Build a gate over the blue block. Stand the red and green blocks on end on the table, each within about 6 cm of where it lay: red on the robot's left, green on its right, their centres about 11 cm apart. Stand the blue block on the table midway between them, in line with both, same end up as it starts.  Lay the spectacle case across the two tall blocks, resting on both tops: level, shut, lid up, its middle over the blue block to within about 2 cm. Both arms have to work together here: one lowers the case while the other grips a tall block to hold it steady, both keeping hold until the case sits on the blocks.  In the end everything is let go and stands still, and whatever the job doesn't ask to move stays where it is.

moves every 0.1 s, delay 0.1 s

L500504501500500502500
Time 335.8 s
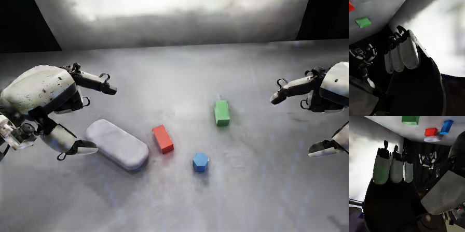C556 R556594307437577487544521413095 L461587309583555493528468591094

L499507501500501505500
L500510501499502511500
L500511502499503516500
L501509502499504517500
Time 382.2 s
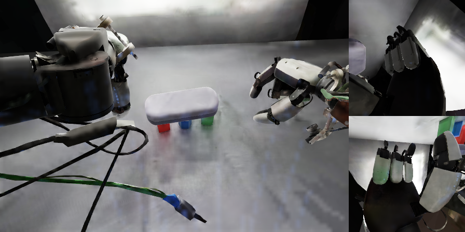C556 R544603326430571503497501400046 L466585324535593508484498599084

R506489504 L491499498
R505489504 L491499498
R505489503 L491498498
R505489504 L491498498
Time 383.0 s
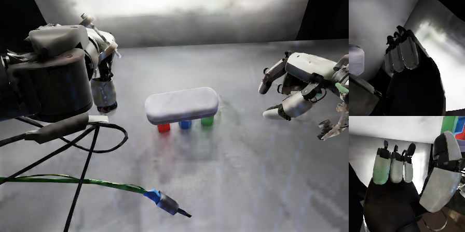C556 R547600326430571503497501400046 L462584324535593507484498599084

R499494504
R499494504
R499494504
R499494504
R499494504
R499494504
R499494504
R500496503
R499498502
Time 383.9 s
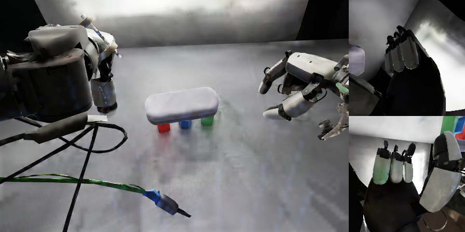C556 R548600326430571503497501400046 L462585323535593507484499599084

R499498501
R499498501
R499499501
R499499501
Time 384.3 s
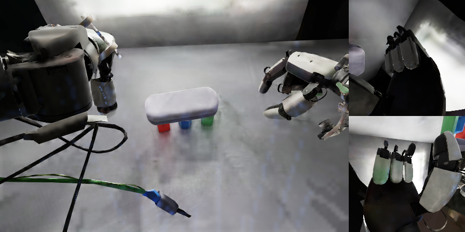C556 R548600326430571503497501400046 L462585323535593507484499599084

hold
hold
hold
hold
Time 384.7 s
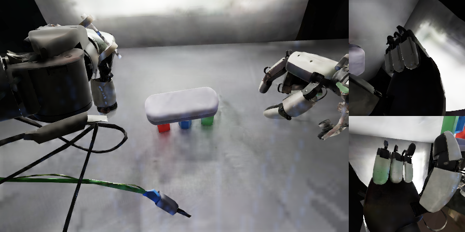C556 R548600326430571503496501400046 L462585323535593507484499599085

hold
hold
hold
hold
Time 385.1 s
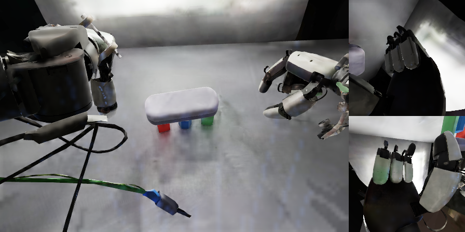C556 R548599327430571504496501400046 L462585323535593507484499599085

done
